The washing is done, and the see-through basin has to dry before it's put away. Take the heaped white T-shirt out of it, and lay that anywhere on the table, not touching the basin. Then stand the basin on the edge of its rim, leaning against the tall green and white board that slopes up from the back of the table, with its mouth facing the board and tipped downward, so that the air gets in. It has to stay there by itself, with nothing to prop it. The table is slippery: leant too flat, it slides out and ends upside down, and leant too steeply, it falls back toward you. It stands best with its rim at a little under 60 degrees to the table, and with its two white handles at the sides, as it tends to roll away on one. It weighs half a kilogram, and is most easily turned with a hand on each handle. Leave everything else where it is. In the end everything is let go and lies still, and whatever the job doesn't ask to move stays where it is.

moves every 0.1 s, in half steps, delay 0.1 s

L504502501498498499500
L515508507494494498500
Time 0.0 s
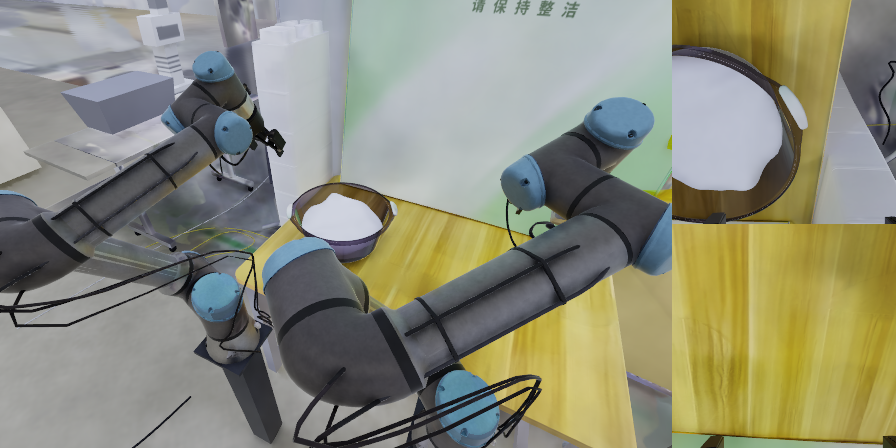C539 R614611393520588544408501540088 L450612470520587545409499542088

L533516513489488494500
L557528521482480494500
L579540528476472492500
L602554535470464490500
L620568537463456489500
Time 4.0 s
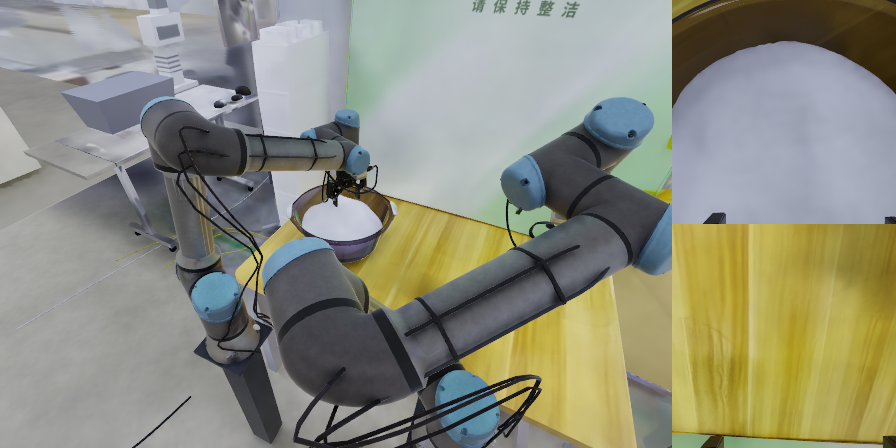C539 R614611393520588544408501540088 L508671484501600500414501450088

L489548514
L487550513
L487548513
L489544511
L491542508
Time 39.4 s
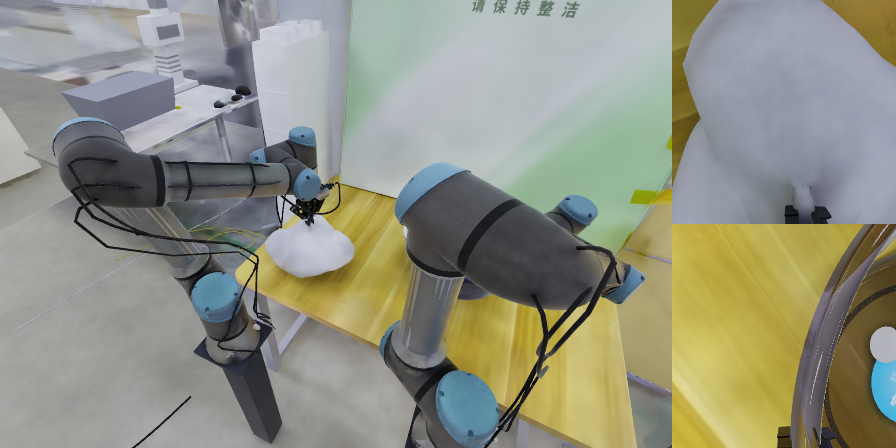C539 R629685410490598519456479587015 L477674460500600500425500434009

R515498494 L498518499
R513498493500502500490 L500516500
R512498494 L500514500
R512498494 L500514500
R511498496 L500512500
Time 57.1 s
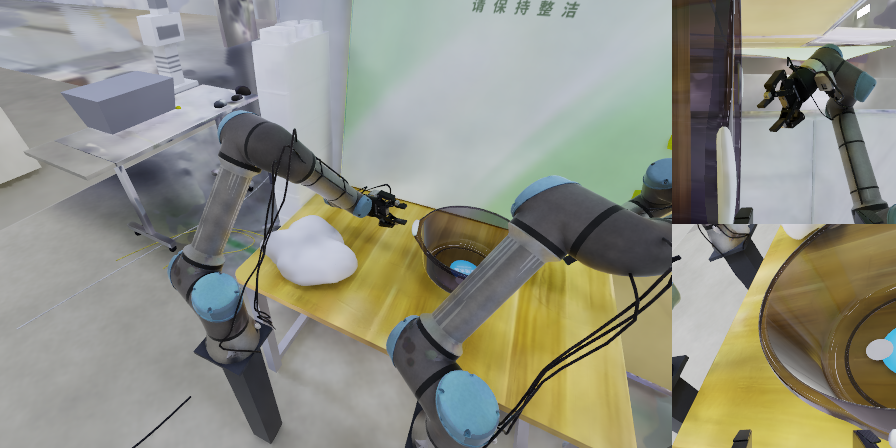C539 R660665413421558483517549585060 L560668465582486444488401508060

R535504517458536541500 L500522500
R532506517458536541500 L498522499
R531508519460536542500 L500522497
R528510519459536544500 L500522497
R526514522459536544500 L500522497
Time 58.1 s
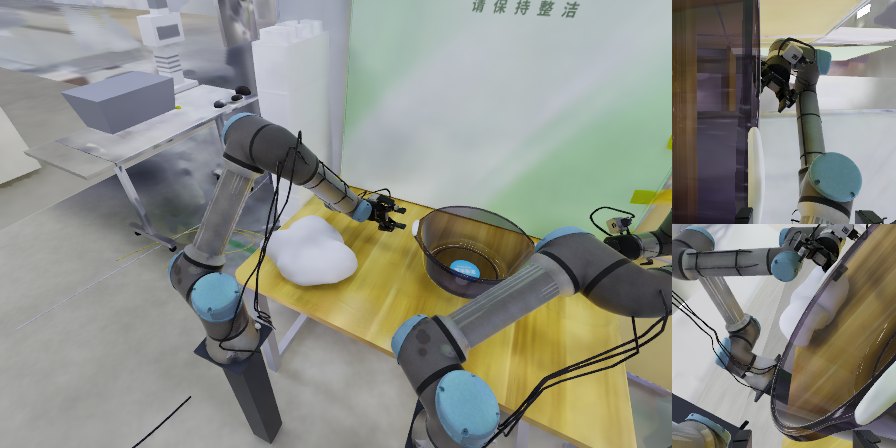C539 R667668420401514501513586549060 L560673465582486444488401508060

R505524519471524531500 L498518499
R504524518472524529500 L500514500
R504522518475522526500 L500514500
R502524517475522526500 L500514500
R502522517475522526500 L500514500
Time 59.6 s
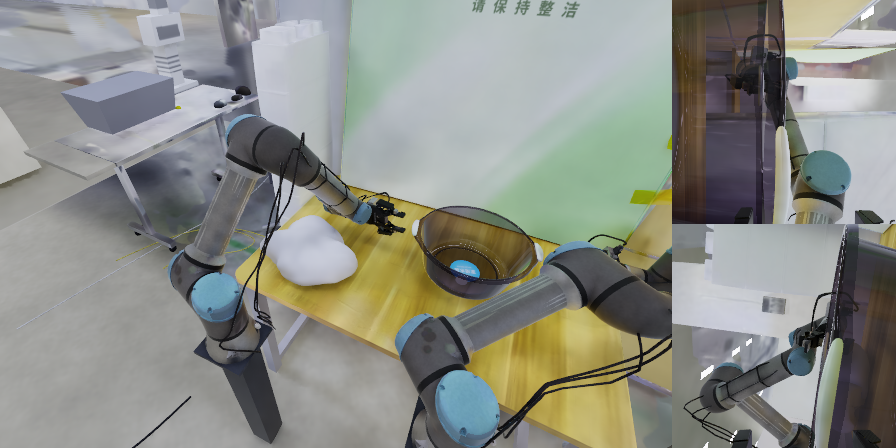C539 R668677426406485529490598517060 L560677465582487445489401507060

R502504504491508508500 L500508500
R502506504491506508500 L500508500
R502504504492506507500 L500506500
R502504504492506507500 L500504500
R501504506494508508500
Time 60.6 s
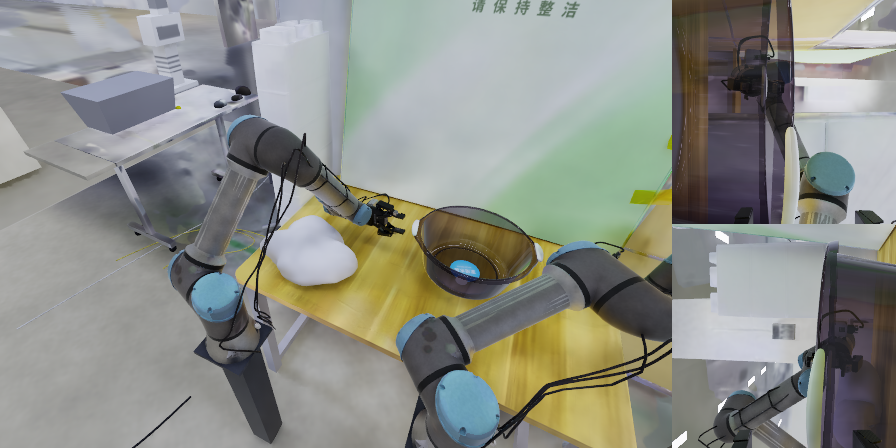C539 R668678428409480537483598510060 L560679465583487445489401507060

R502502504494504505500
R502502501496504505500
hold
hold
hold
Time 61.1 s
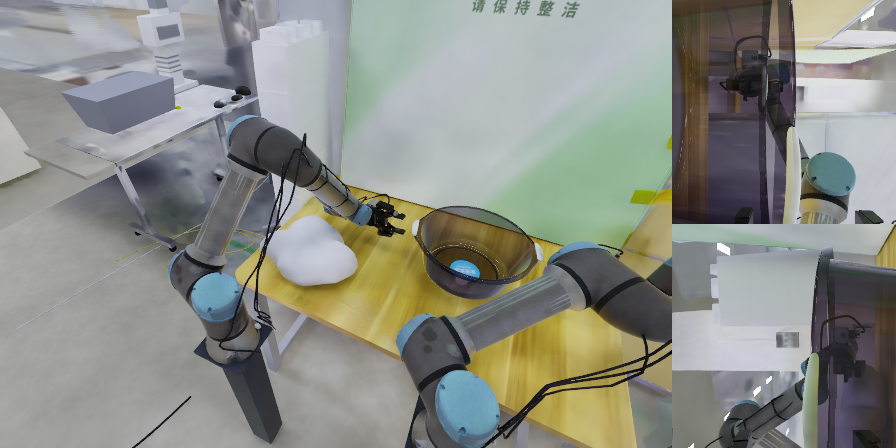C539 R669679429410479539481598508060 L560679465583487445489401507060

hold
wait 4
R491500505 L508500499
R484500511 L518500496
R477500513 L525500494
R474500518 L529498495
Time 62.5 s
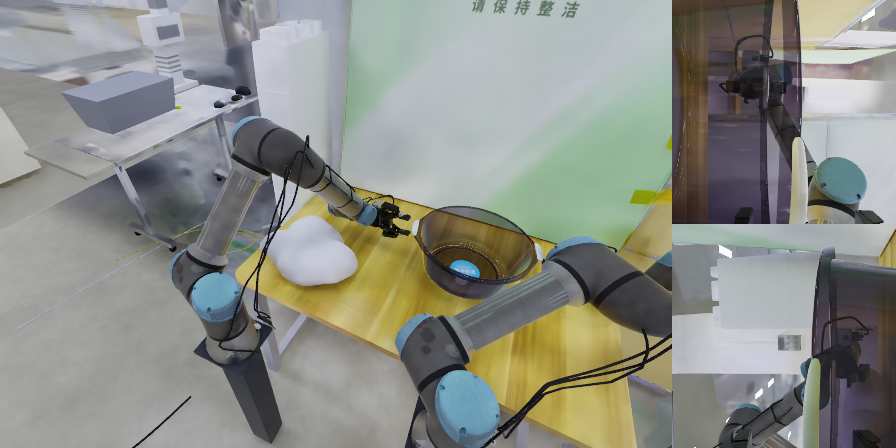C539 R664678431411479540480598508060 L565679464583487445489401507060

R481502511 L521498496498500499500
R484502511 L518498496
R484502511500498500500 L517498498
R485502509 L515498497
R488502509 L514498498
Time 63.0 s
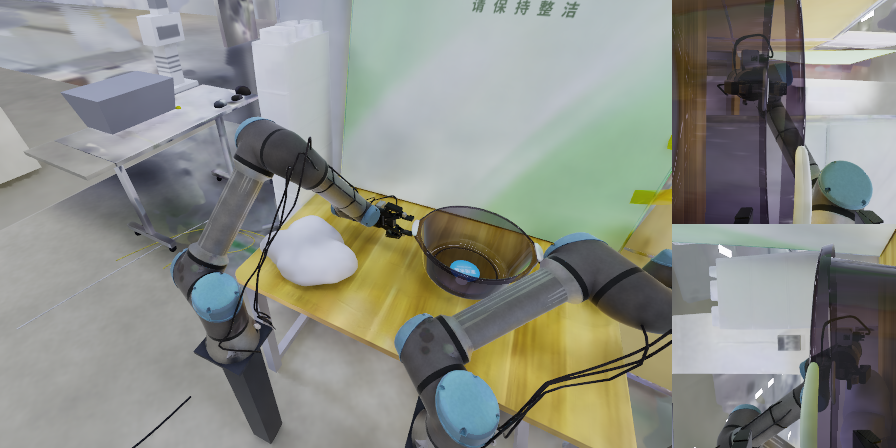C539 R662679433411479540480598508060 L567679463583486445489401508060

R490500507 L514498498
R490500507 L511500499
R490500507 L511500499
R491502505 L510498500
R491502505 L510498500
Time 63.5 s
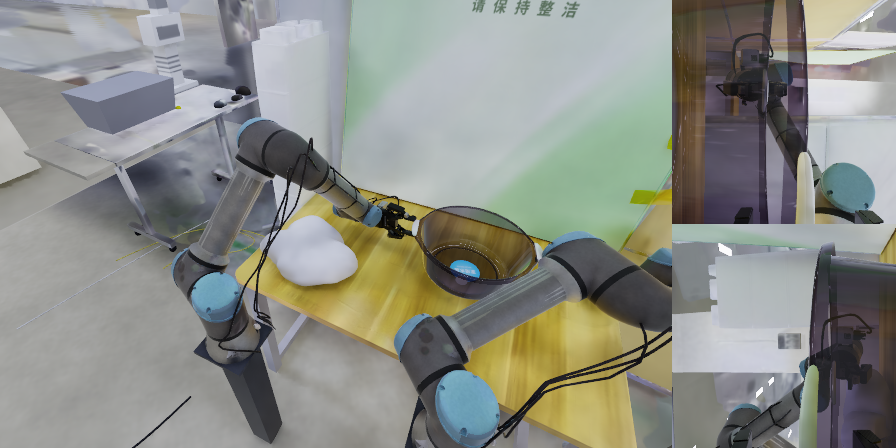C539 R661678433411479539480598508060 L569679463583486445489401508060

R491502505 L508498499
R491502505 L508498499
R491502505 L508498499
R492502507 L510498497
R492502507 L511498499
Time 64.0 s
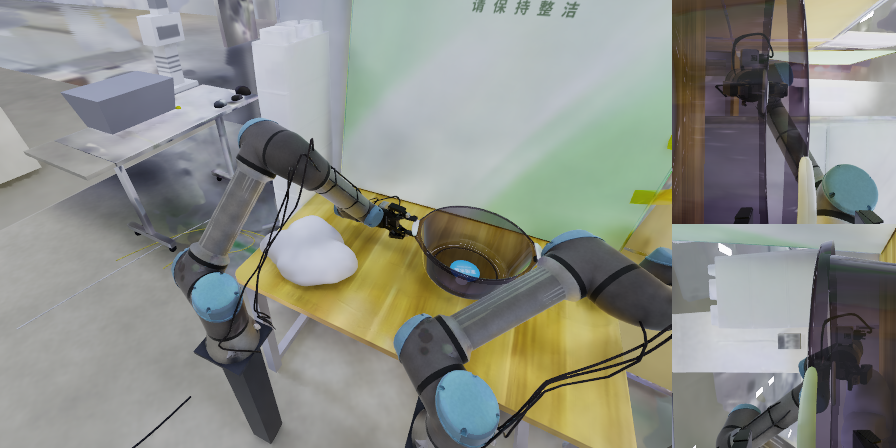C539 R660679434411479539480598508060 L570679462583486445489401508060

R492500507 L511498499
R494500505 L508500499
R495500504500498500460 L506500499501498498460
R495502504500498500460 L504500501501498498460
R496502502500498500460 L502498501500498500460
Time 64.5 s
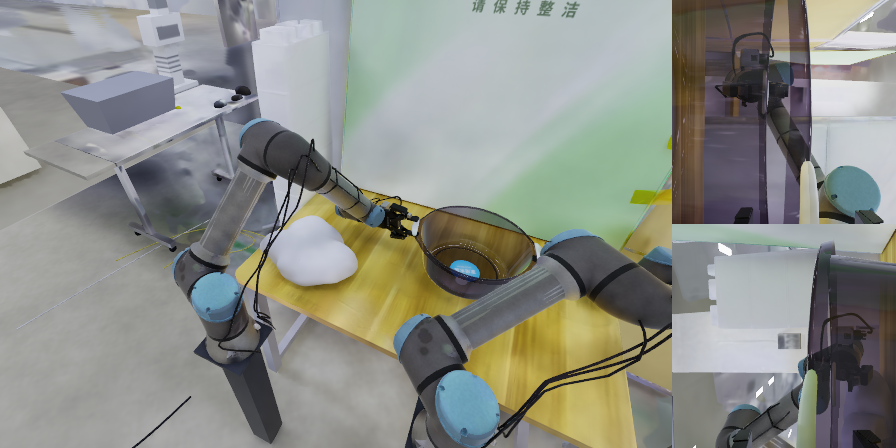C539 R659678435411479539480598508059 L571679462583486446489401508060

R497502500500498500460
R499502502500500500460 L500500500500500500460
R500502500500500500474 L500498500500500500468
R500502500500500500480 L500498500500500500480
R500502500500500500480 L500498500500500500480
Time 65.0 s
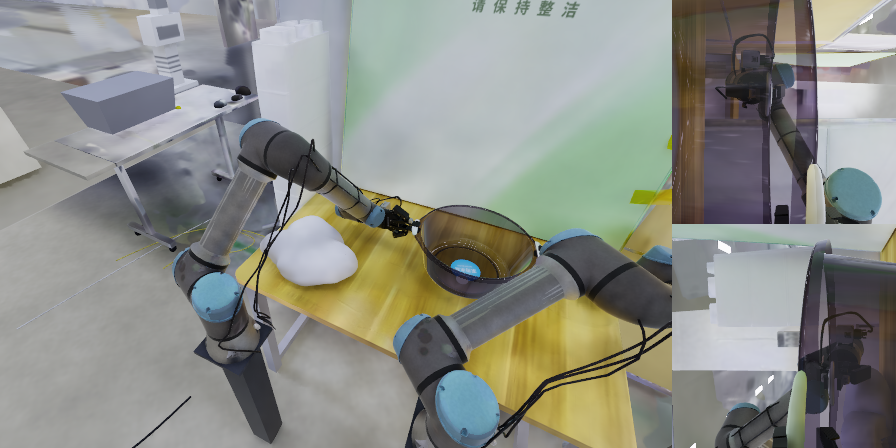C539 R658678435410479539480598508020 L571679462583486446489401508020

R500502500500500500480 L500498500500500500480
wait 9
R498478509493502502490 L500476513494502501490
R498454519486502505490 L500454526488502503490
R496434532473504509490 L500432543474504508490
R495414542462504514490 L500418558463504512490
R495414552452506516490 L499418570452506516490
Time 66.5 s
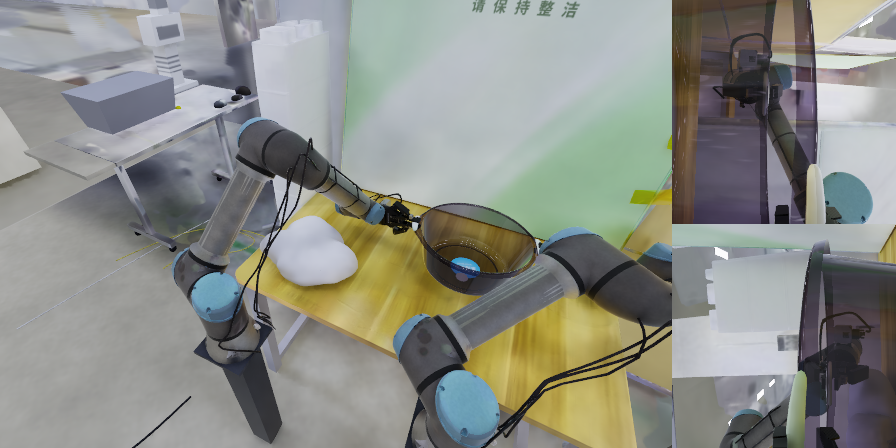C539 R658674437411479541478598501020 L572674465583484446491402515020

R495416559444506520490 L500420576445506519490
R495432556448506518490 L499436573448506518490
R495446552452504516490 L498450564452504516490
R495460546458504515490 L499464557458504515490
R495468539465504513490 L499476550465502513490
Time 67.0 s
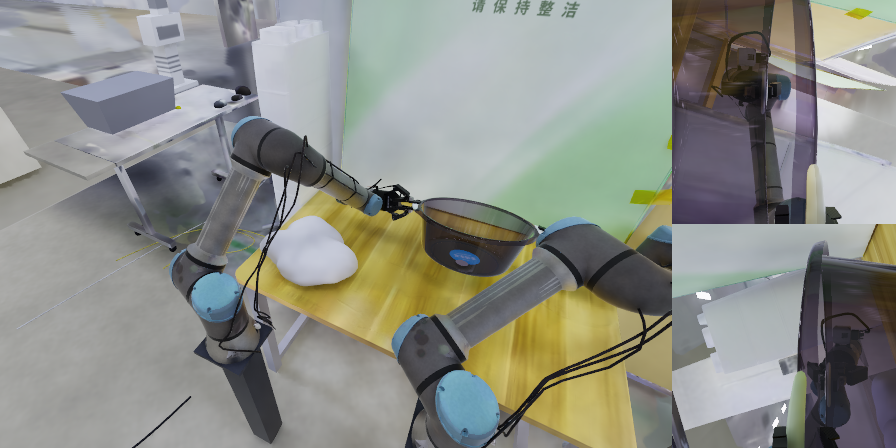C539 R658664445414483548469592477020 L571663475583478449500409540020

R496476538466504512490 L499486550466502512490
R496480538466504512490 L499490550467502513490
R495484539465502513490 L499496550465502513490
R496488535469502511490 L500498546470502512490
R498490536469502511490 L500500546469502511490
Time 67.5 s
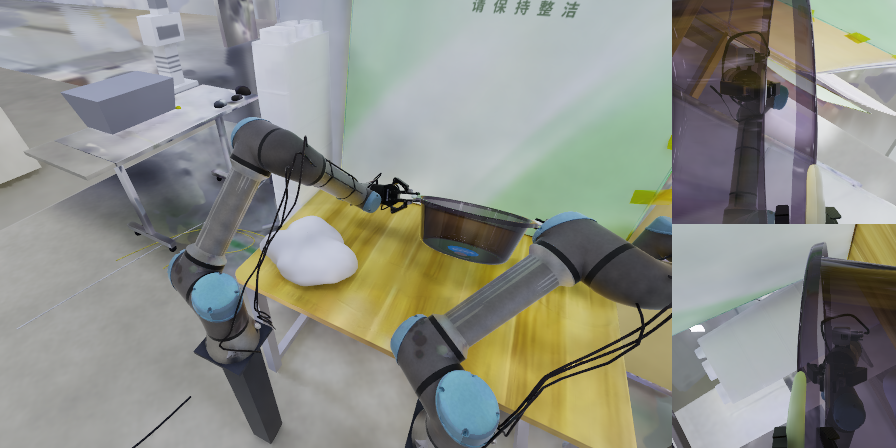C539 R657662451416486552463584461020 L571660482584474452507417556020

R496492538469502511490 L499502547467502513490
R498494539467504513490 L499504550467502513490
R498494536471502511490 L499506544470502512490
R498494536470504512490 L500506546470502512490
R496494538469502511490 L499506547467502513490
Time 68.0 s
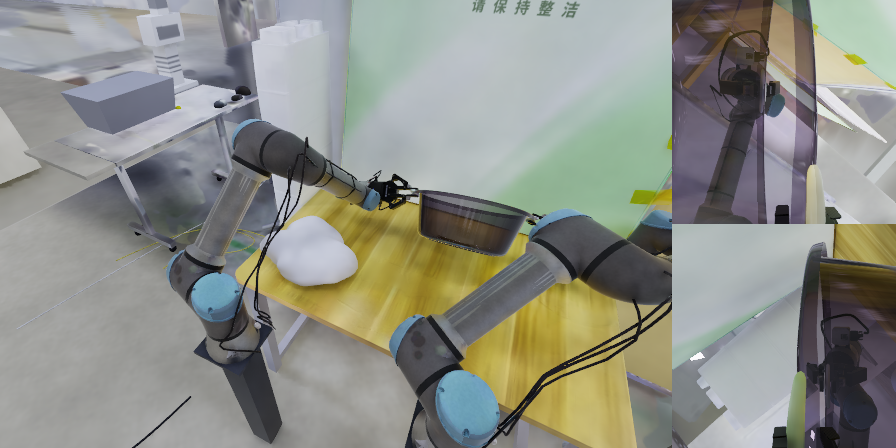C539 R656662457417490555457574449020 L571660489585472455512428568020

R498494539467504513490 L501508548466502514490
R498494536471502511490 L499508544470502512490
R498494536470502512490 L500508546469502514490
R496496538469502511490 L499508547467502513490
R498496539467504513490 L499508550466502514490
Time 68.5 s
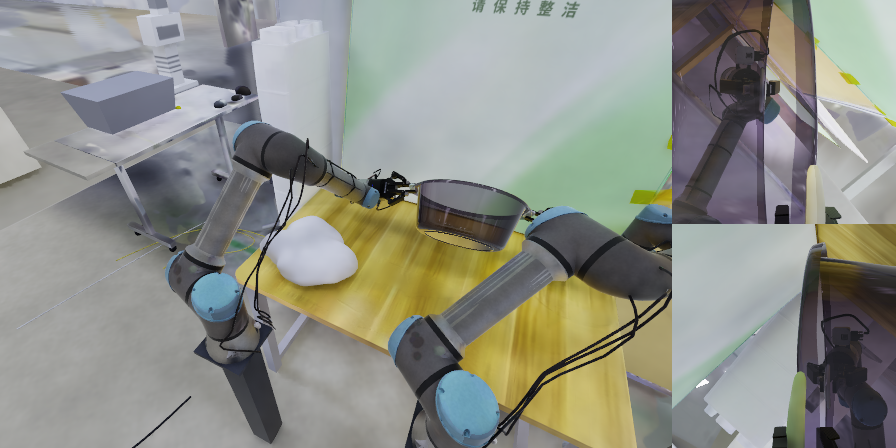C539 R656662462418493557452562438020 L571660496586471459517441579020

R498494536471504511490 L499508544470502512490
R498494536470504512490 L499508544469502514490
R498496536470504512490 L499510547467502513490
R498496539467502513490 L499510547466502514490
R499496534470502512490 L499510544469502514490
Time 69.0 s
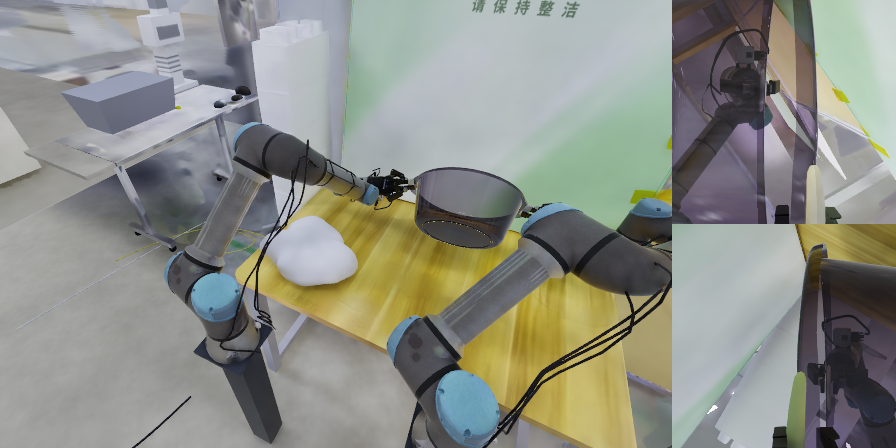C539 R655662467419497559447548430020 L571660502588470463522456587020

R498496536470502512490 L499512544469502514490
R498498536469502514490 L499512547469502514490
R496498538467504513490 L498514549466502514490
R497498533470504512490 L499512544470502512490
R498498536470504512490 L499514544469502514490
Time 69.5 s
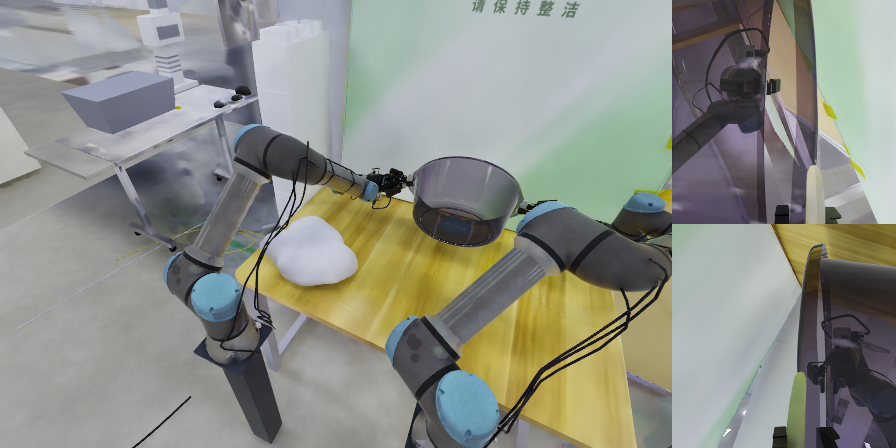C539 R655663473420501560444532424020 L571660509590471467525472593020

R498500536470504512490 L500514546468502516490
R498502539467504513490 L499516547466502514490
R499500534470502512490 L500516543469502514490
R498502536470502512490 L499516544469502514490
R498502536469502514490 L499518544469502514490
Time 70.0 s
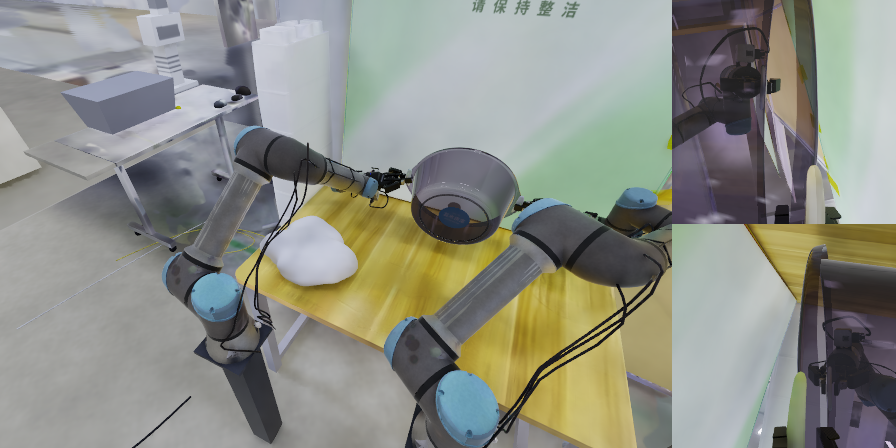C539 R654664478420506560441516421020 L571661515591472470528489595020

R498504536469504514490 L499520547468504516490
R497506533472504514490 L498520542471502515490
R497510533472504514490 L498520542469504514490
R497510533469504514490 L498522542468502516490
R498512536468504516490 L499524544467504517490
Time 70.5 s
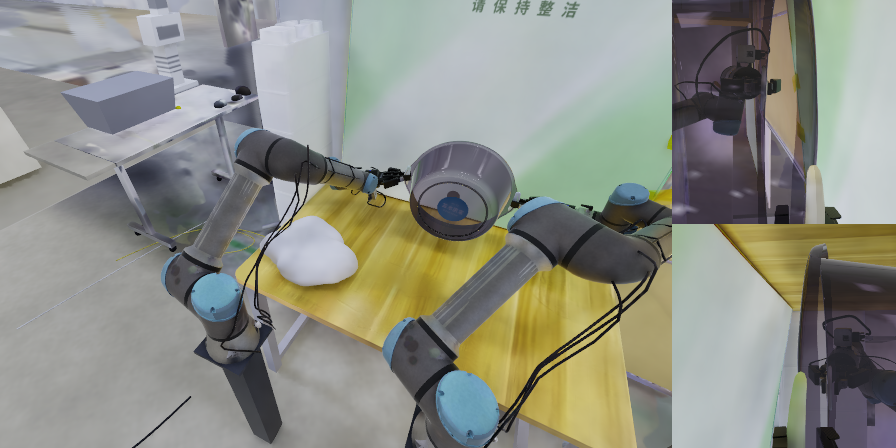C539 R654665483420509560440499420020 L571663521593474473529506595020

R498512532472502514490 L500522540471502515490
R498514532471502515490 L498524542471502515490
R498516532471504515490 L498526542471502515490
R498516532469504514490 L498528542468502516490
R497516530472504514490 L498528539471502515490
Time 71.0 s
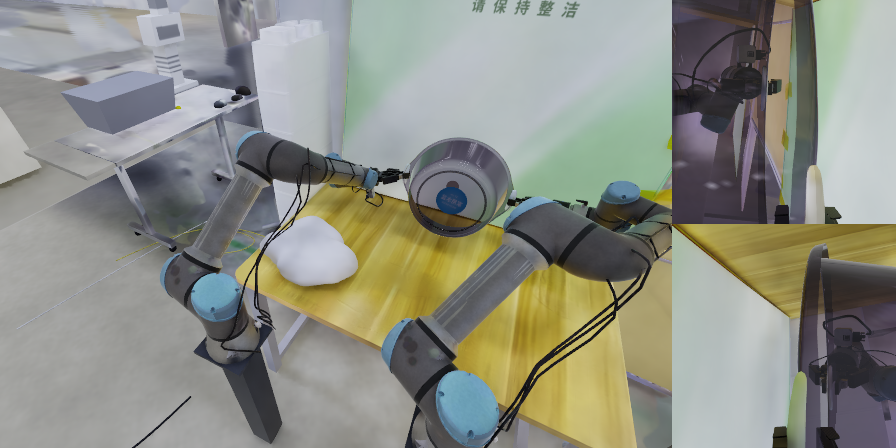C539 R653667488420513559440482422020 L571665527594477476529523593020

R498516529473504512490 L499528537472502514490
R498516526475502513490 L499528534475502513490
R499516524476502512490 L498526532476502512490
R499516522479502511490 L498526529477502510490
R498514519480502510490 L499524524480502510490
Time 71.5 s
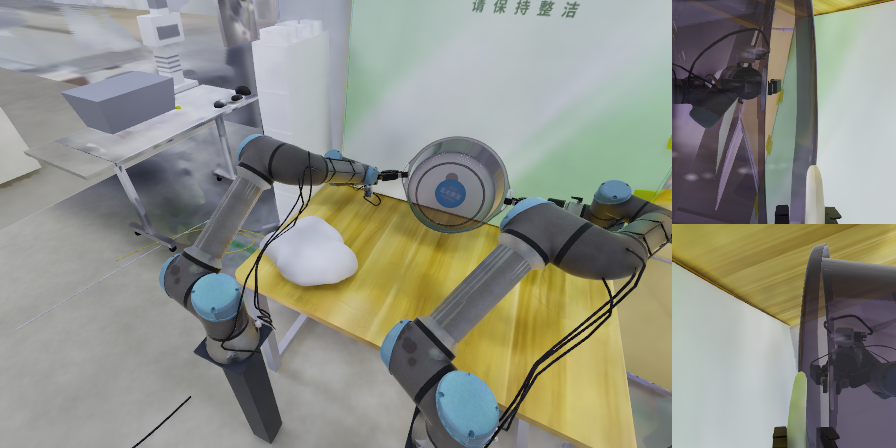C539 R653670492420516558440468427020 L571668533596480478528537588020

R498514516483502509490 L499524522480502510490
R500510513487502507490 L498520519485502509490
R500510510488502506490 L499520517487502507490
R501510508489502504490 L499520514488502506490
R501510508489502504490 L499520514488502506490
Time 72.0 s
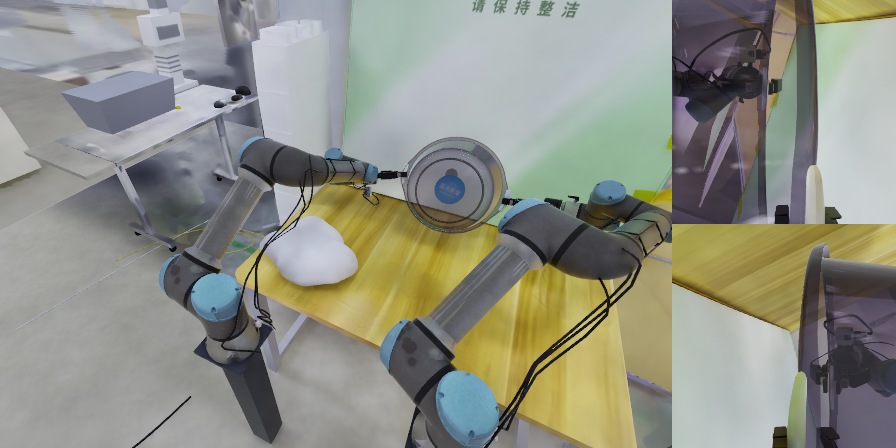C539 R652672494420517557441460430020 L571670535596483478527546585020

R500510507489502504490 L499520512488502506490
R500510507491502505490 L499520512491502505490
R501510506491502505490 L499518512491502505490
R501510506492502504490 L498518509492502504490
R501508506492502504490 L498516509492500504490
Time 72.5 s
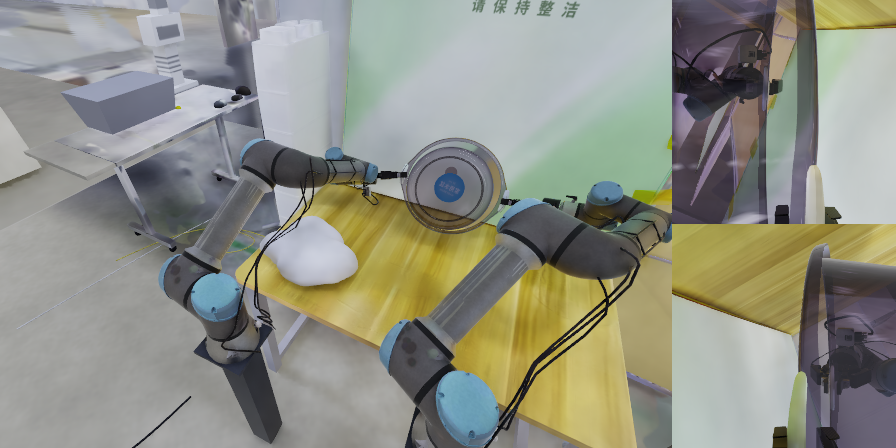C539 R652673495420518557442455432020 L571671537596484478527551582020

R501506506495500504490 L498516509494500505490
R499506504495500504490 L498516509494500505490
R500506503495500504490 L498516509494500505490
R500504503495500504490 L498516509495500504490
R500504503495502504490 L497516508493500502490
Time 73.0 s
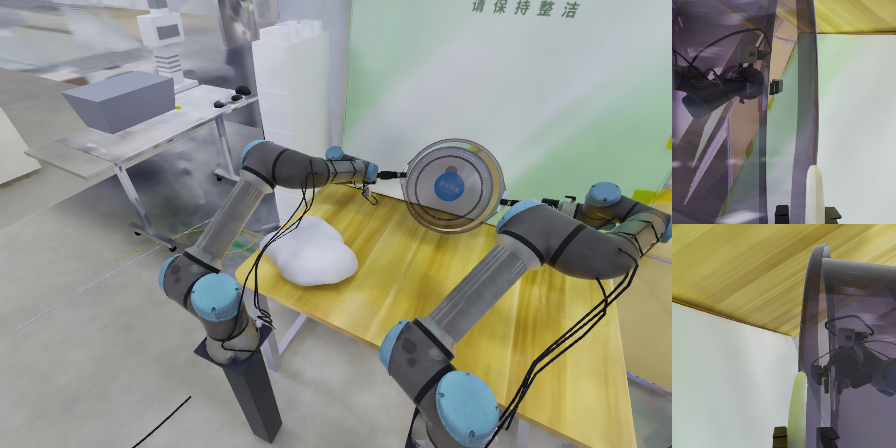C539 R652675496420518557442452434020 L571672538597485479526553580020

R500504503495502504490 L497516508493500502490
R499506504495502504490 L497514508493502502490
R499506504495502504490 L498514509495502504490
R499504504495500504490 L498514509495502504490
R500504503495500504490 L500514507495500504490
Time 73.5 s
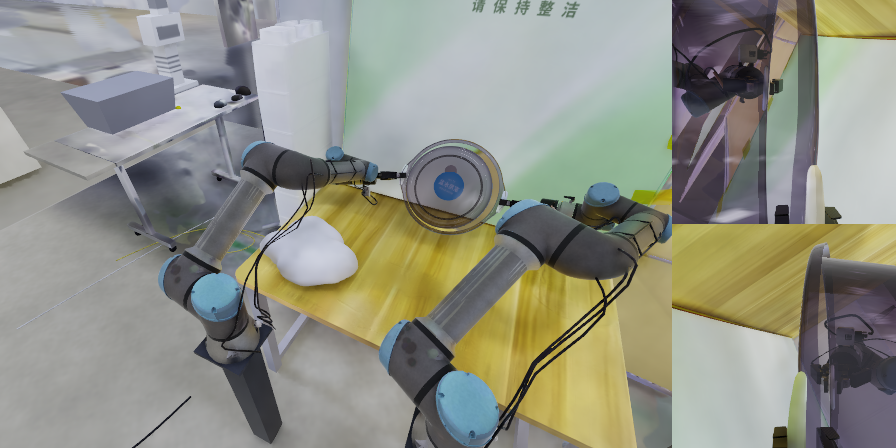C539 R652675497420519557443449436020 L571673539597485479526556579020

R500504503 L499512504
L498512503
L498510503
L498510503
L498510503
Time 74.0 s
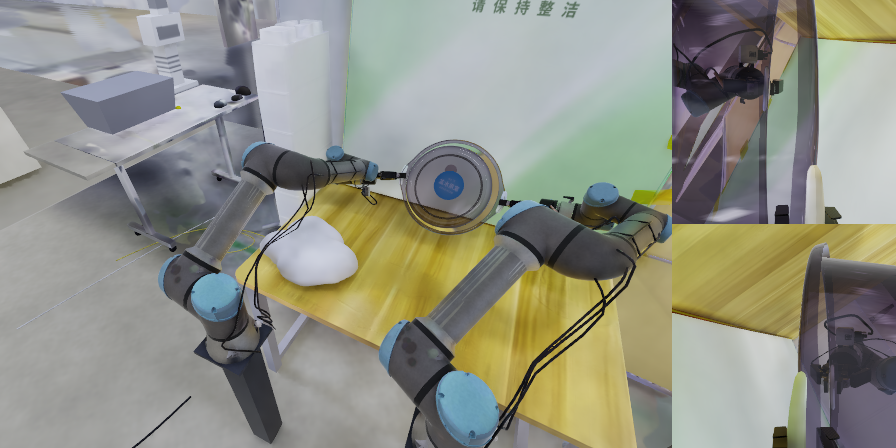C539 R652676497419519556443448436020 L571674539597486479525557578020

L499508502
L499504502
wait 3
R503500500 L499502502
R504502501 L497504500
R504502501 L497504500
R504504501 L497506500
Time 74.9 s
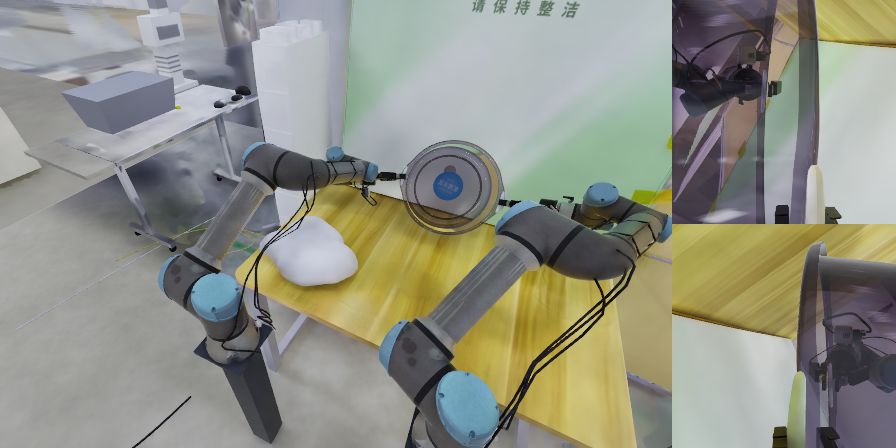C539 R652676497419519556444447436020 L571675539597486479525558578020

R503506500 L498506499
R503506500 L498506499
R503506500 L497506498
R501508498 L498508499
R501506498 L498506499
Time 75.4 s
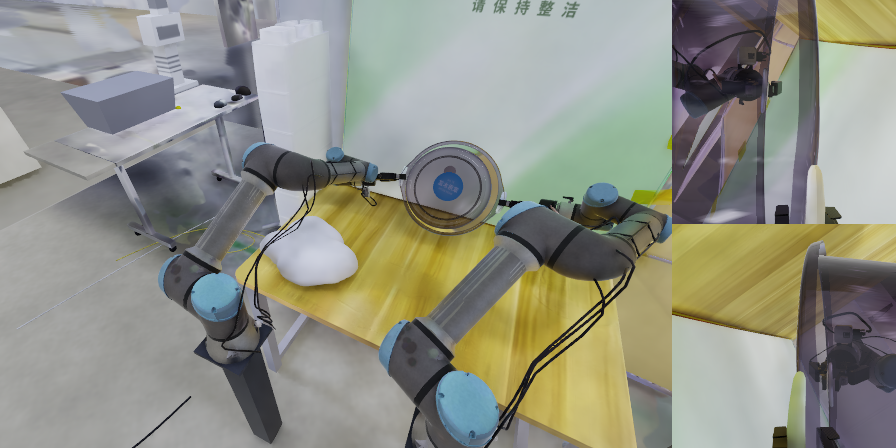C539 R652677497419519556444447436020 L571676539597486479525558578020

R502508497 L498508499
R502508497 L498508499
R504506498 L498506499
R504506498 L498506499
R502506497 L498506499
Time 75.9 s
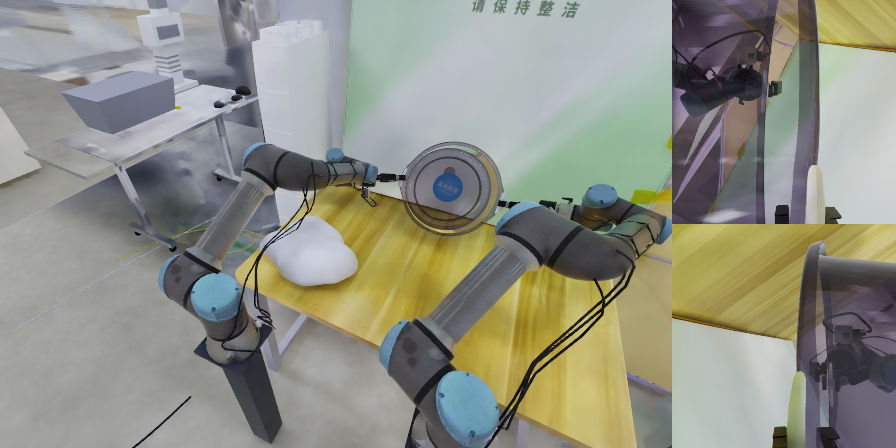C539 R652677497419519556444447436020 L571676539597486479525558578020

R502506497 L498506499
R502506497 L498506499
R502508497 L498508499
R504506498 L498506499
R500500500 L500500500
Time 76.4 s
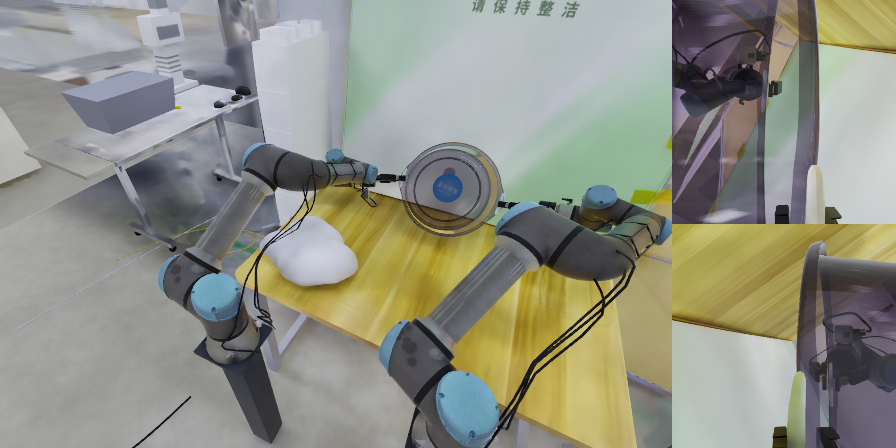C539 R651678497419519556444447437020 L571677539597486479525558578020

hold
R500498500 L501498498
R498496499 L502498497
R498494499
R498494499
R498494499500500500530 L501498496500500500530
R498496499500500500530 L500498497500500500530
R498496499500500500530 L500498497500500500530
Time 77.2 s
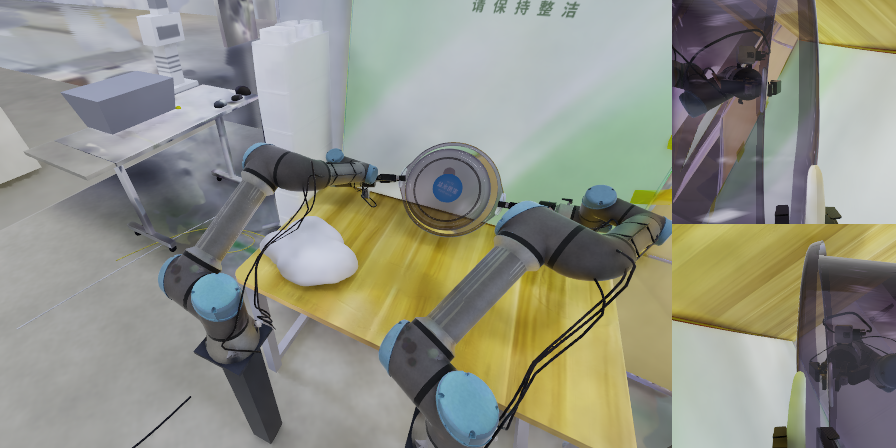C539 R651678497419519556444447437020 L571677539597486479525558578020

R500496500500500500530 L501498496500500500530
R500496500500500500520 L501496496501500498525
L502496497501500498508
L501494498
L501494498
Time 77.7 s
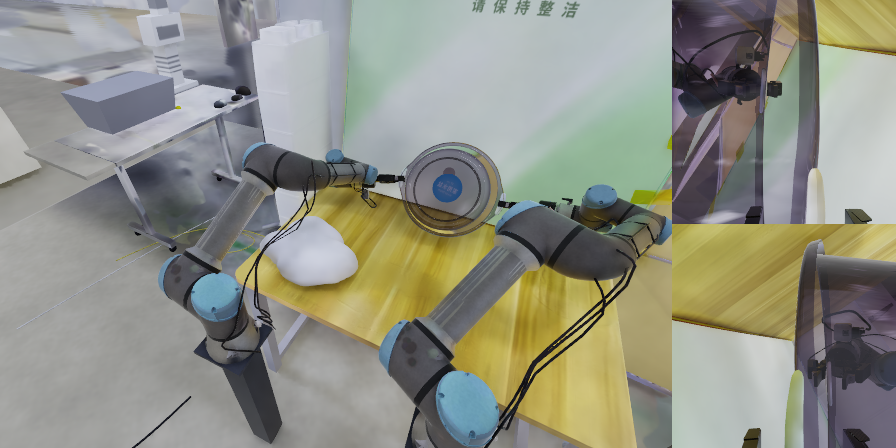C539 R651678497419518556444447437050 L571677539597486480525558578050

hold
hold
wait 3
R509500492 L489500504
R519500485 L478500509
R529498479 L467498513
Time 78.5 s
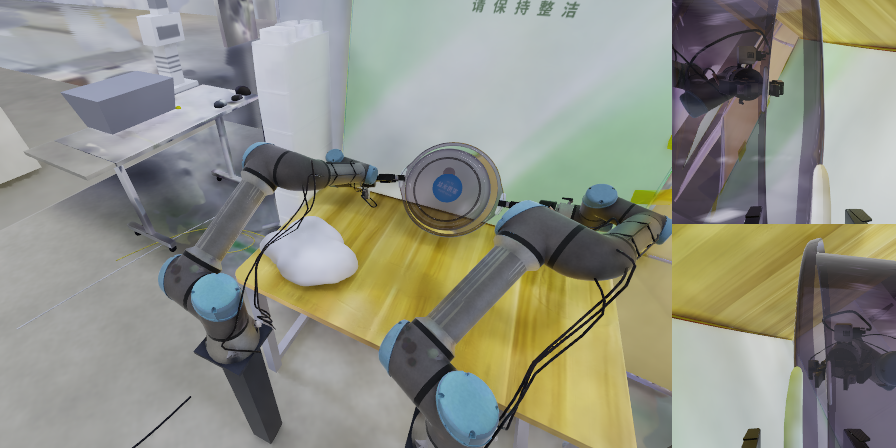C539 R652677497419519556444447437050 L571677539597486479525558578050

R535500474 L458496515
R539502472 L454496517
R539502472 L454496517
R528470461 L452464501
R516440449 L449434484
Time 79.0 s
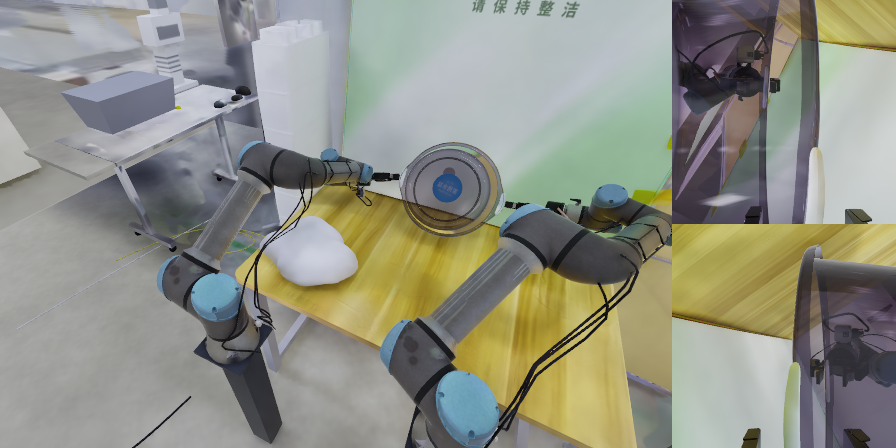C539 R657676493419519556444447437050 L565676541597486479525558578050

R502410441 L449404468
R492386435 L450386457
R484374432 L453376449
R480370431 L456372446
R483400447 L465402458
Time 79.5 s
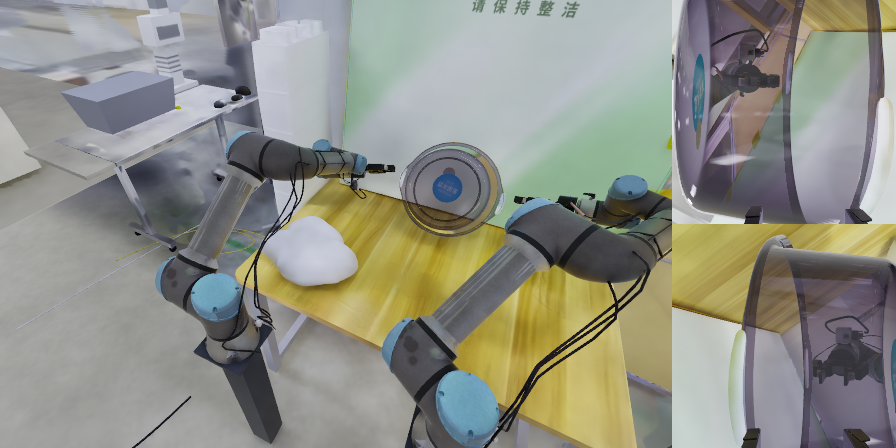C539 R657661484419519556444447437050 L558660536597486479525558578050

R488432463 L475432470
R491462478 L485462483
R496482489 L492482491
R498492493 L495492496
R500496497
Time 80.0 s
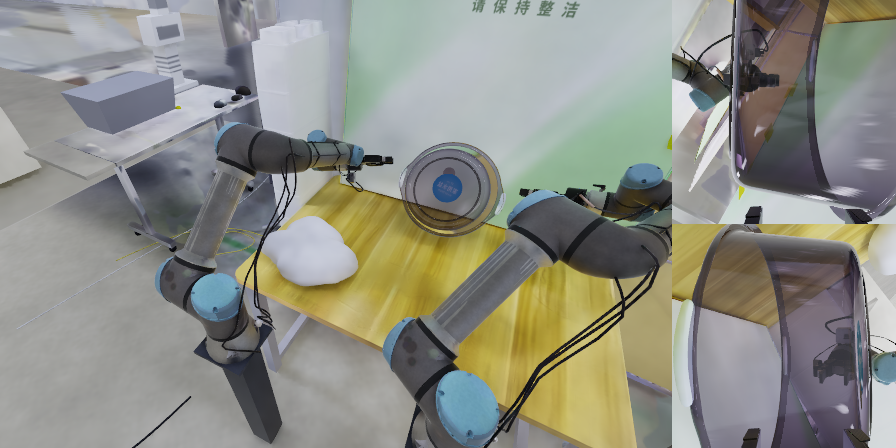C539 R655653480419519556444447437050 L555652532597486479525558578050

hold
hold
L502504501
L502504501
L502504501
L502504501
L502504501
L502504501
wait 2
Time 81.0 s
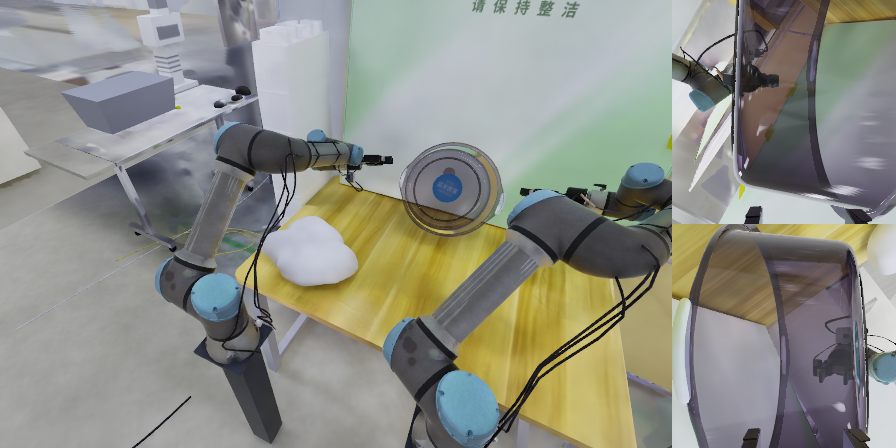C539 R655652479419519556444447437050 L554652532597486479525558578050

hold
hold
hold
hold
hold
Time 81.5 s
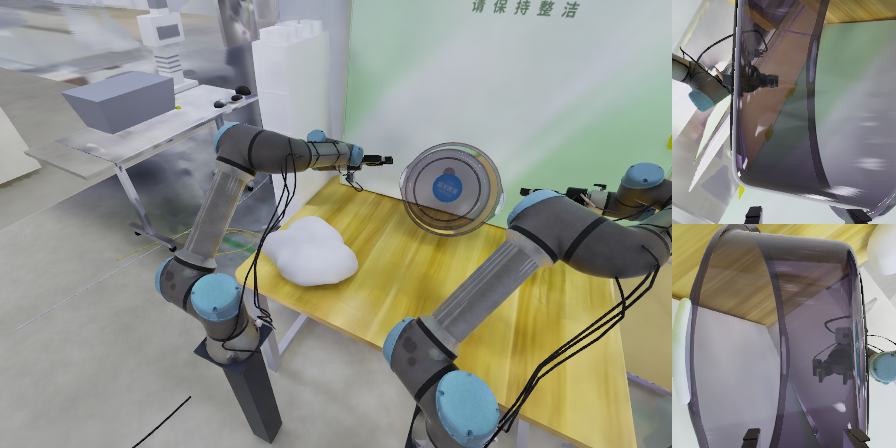C539 R655652479419519556444447437050 L555652532597486479525558578050

hold
hold
hold
hold
hold
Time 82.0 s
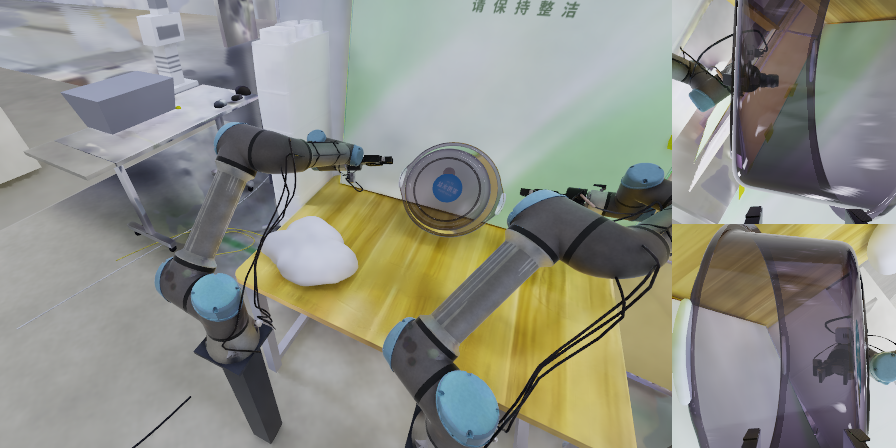C539 R655652479419519556444447437050 L555652532597486479525558578050

hold
hold
hold
hold
hold
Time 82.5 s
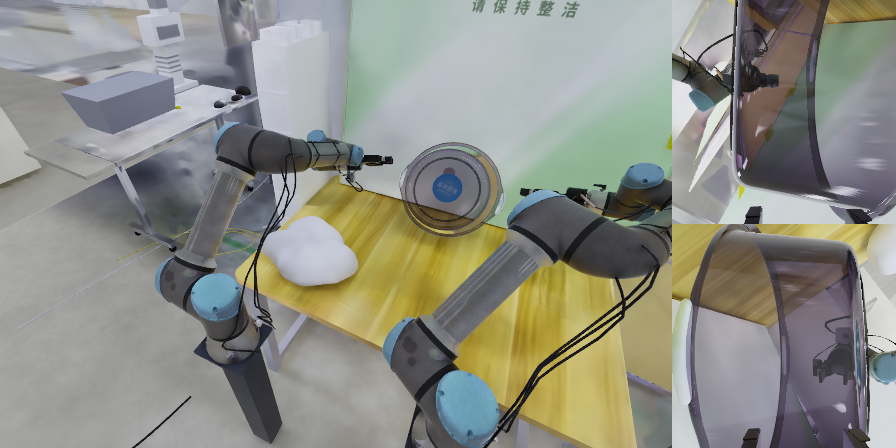C539 R655652479419519556444447437050 L555652532597486479525558578050

done
